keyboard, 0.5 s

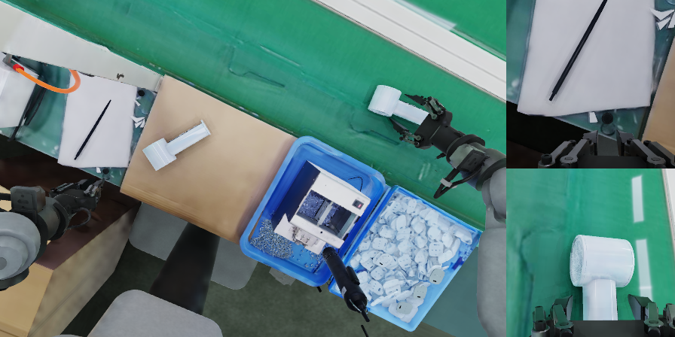R 357 740 14, -31 83 46, 37 -34 87, 63. L -358 718 -155, 2 99 17, 99 0 -10, 22. Camera 760, 1 98 -17, 100 -1 0

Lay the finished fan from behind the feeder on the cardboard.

R> x63 L> d4 f25 w13
